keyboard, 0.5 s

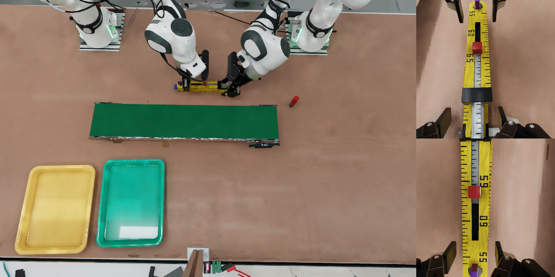R -82 992 592, 0 100 0, 0 0 -100, 56. L 84 1019 586, -58 82 0, 2 1 100, 66. Camera 1036, 1 95 32, 100 -1 0

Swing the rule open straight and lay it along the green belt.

R> x1 L> d1
